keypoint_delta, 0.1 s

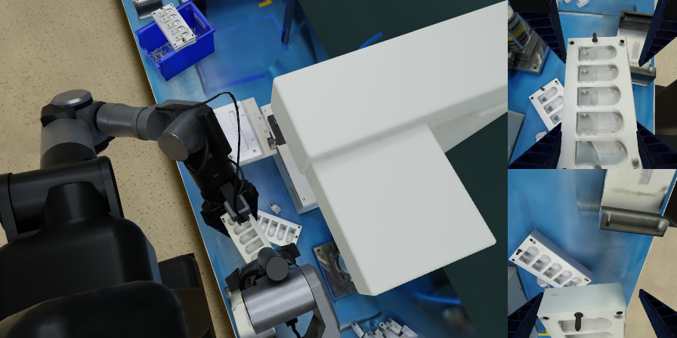R 12 829 46, -9 98 19, -89 1 -45, 99. L -28 822 125, 36 71 -60, -85 0 -52, 70. Camera 968, 0 95 31, 100 0 0

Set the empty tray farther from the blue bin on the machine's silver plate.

R500500500504500502496500498 L466481546558501530480501499
